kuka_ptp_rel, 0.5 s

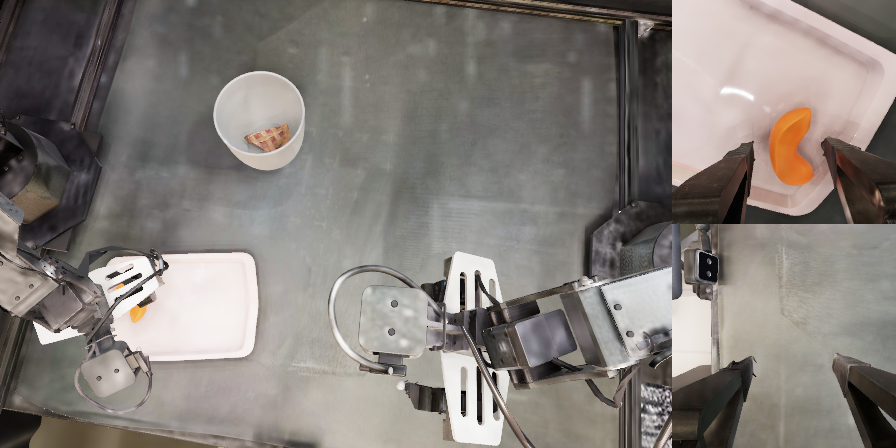R joints 24 -8 18 0 56 24, -161 -103 202, -17 36 -92, 99 4 -16, 52. L joints -37 -3 48 1 45 15, -149 267 21, -1 -1 -100, -58 81 -1, 46. Camera -162 -25 698, 24 4 -97, 15 -99 0

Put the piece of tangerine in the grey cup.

R: GRIP(53.1)
L: PTP_REL {A1 0.02, A2 0.12, A3 -0.02, A4 0.00, A5 -0.12, A6 0.02}
L: GRIP(46.2)
